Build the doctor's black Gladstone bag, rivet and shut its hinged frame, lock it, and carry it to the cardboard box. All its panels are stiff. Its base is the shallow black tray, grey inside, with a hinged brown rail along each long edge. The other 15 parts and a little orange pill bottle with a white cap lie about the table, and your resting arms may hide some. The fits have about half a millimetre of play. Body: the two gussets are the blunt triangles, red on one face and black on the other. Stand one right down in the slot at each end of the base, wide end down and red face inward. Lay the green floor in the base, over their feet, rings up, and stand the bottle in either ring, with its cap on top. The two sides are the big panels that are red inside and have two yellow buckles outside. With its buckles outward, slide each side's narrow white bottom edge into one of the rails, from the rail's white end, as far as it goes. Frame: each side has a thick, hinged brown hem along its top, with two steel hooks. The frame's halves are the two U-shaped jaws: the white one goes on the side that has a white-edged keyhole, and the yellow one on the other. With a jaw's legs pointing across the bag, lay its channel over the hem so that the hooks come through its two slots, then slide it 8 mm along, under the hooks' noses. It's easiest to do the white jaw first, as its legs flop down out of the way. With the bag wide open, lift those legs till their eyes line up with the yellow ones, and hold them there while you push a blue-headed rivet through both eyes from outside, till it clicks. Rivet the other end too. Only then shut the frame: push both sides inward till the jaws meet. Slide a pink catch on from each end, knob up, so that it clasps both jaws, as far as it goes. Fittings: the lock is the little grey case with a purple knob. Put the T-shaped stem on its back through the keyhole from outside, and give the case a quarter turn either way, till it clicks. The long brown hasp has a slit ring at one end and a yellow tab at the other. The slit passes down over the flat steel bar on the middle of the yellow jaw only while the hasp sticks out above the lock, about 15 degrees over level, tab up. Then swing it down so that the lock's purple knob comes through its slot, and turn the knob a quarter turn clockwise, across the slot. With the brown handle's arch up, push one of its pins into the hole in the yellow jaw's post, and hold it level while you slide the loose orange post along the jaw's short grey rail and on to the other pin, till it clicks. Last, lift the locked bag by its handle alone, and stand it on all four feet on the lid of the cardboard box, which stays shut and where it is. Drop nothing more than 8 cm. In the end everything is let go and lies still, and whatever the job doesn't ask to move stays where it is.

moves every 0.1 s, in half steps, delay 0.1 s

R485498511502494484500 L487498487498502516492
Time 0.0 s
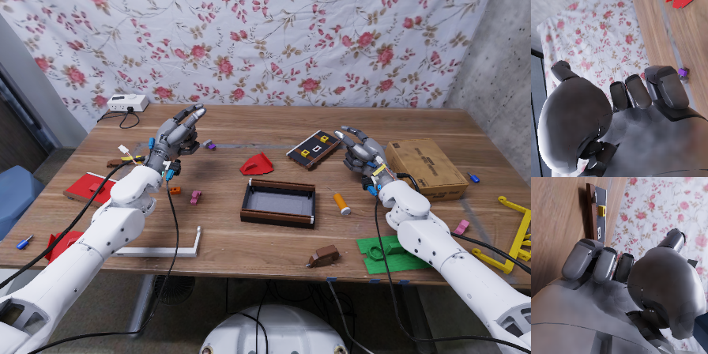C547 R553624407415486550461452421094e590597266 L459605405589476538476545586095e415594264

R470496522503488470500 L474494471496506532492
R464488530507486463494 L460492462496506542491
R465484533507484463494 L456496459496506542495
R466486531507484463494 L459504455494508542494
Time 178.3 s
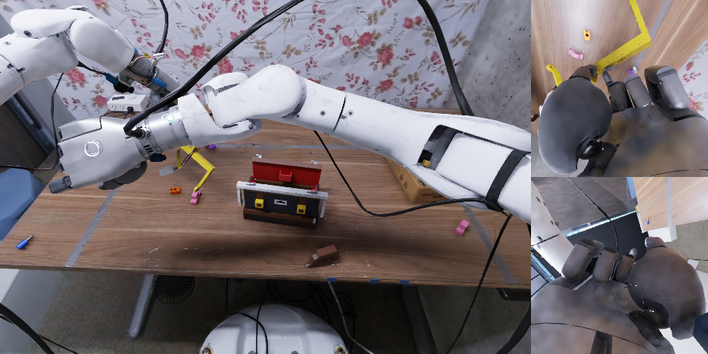C547 R425585327437570534578553534025e568563312 L442611391478595476536531588014e401546301

R500436510469512526500
R503436515469512526500
R515442530472514524500
R523448541472514524500
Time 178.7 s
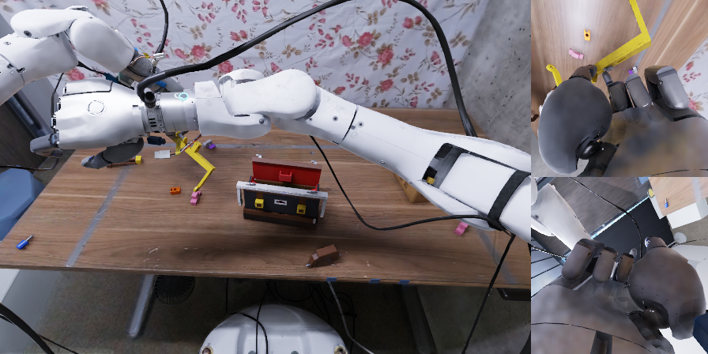C547 R425571329428565525569571514025e571568309 L442611391478595476536531588014e401546301

R519470531482510514500
R519472531480510514500
R524458539475512519500
R519468533482510514500
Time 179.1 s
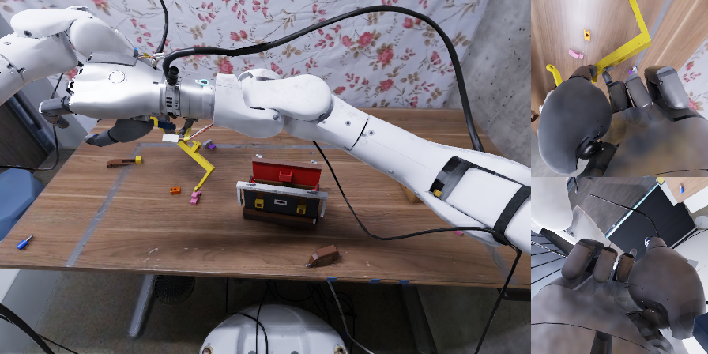C547 R429562336421558520558581494025e574573305 L442611391478595476536531588014e401546301

R519470531482510514500
R522458536475512519500
R519468531482510514500
R527482535483510510500
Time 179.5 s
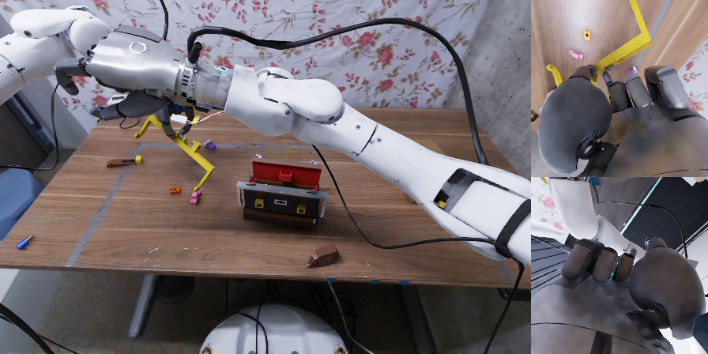C547 R433554343417552519549585479025e575576302 L442611391478595476536531588014e401546301

R537480544478512515500
R536484546480512514500
R539492544481510512500
R542488547478512513500
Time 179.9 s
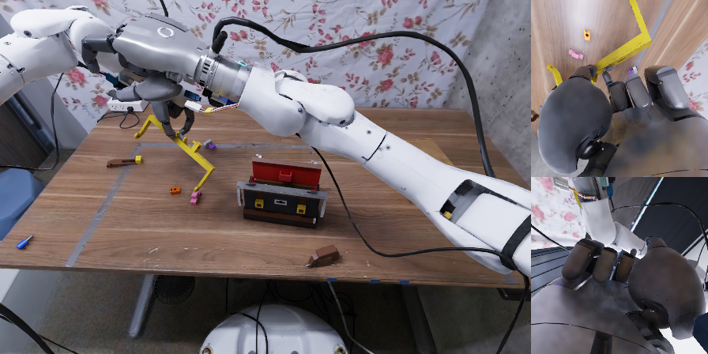C547 R438551349414548517540585466025e577579300 L442611391478595476536531588014e401546301

R540488549481512512500
R540490547480512514500
R543488552476512515500
R540492547480512514500
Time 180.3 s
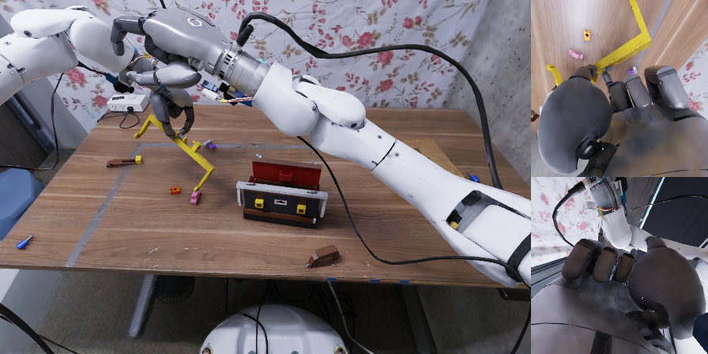C547 R447548360410541517527582449025e579582296 L442611391478595476536531588014e401546301

R543498545481512512500
R550500549476512513500
R548502547479512511500
R549510543481512512500
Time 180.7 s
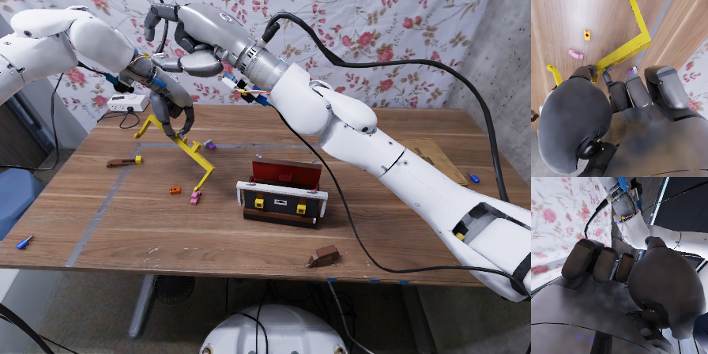C547 R456547369408536519516575436025e581585292 L442611391478595476536531588014e401546301

R552516541479512511500
R555520546479512511500
R555518544481512512500 L518476500497496497490
R555520544479512511500 L539454499495492497490
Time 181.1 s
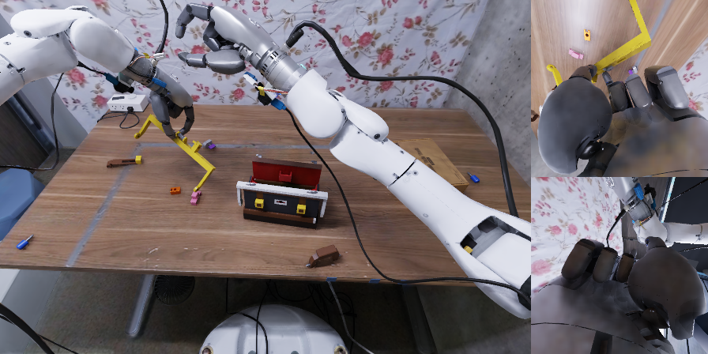C547 R464548376407531520506567426025e583587289 L442611390478594475535531588014e401546301

R557520547479512511500 L555436503495492495490
R536514529486508505500 L540452504497496495490
R537516527486508505500 L545468502495494495490
R546520532482510508500 L560476498491488494490
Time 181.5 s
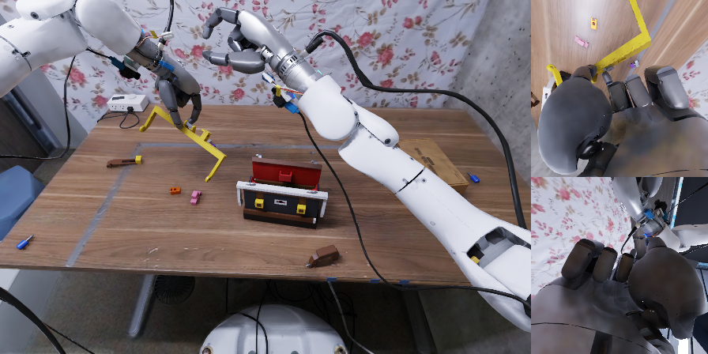C547 R474551384407527523496557418025e585589285 L449603390483593469529535589014e404544303

R558526541479512511500 L581472497491488494490
R538518523486508507500 L558478499495494495490
R539526520486508505500 L556486499495494495490
R548534522482510508500 L564492499491488494490e519488517
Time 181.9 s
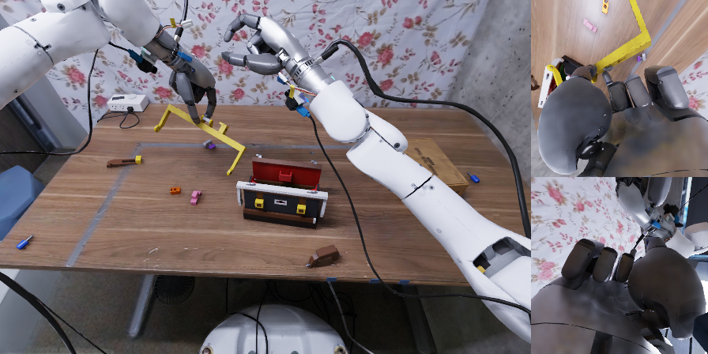C547 R482555390406524526488547412025e586591282 L461599390490592462523539589014e407544306

R561542527479512509500 L581492497489488493490e525486523
R541532516486508507500 L556492499495494497490
R539530516486508507500 L556494499495494497490
R548534522482510508500 L566498497491488494490
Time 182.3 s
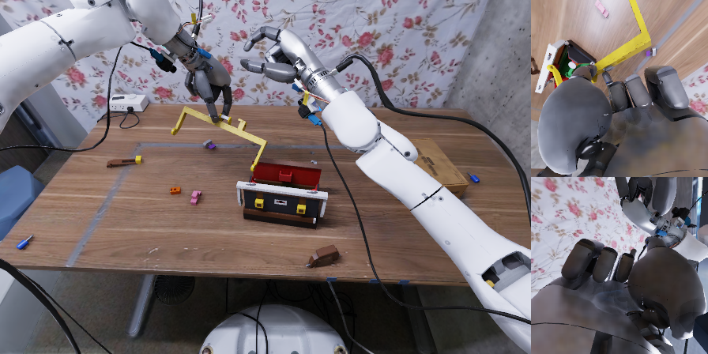C547 R491561394407522529481536409025e587593278 L472599390496590457518543588014e411543309

R561542527477512509500 L582500493490488491490
R541528516486506505500 L557500493493494494490e523490516
R540530514486506505500 L557506493491494496490e525488516
R548538516482508508500 L562508498491488496490
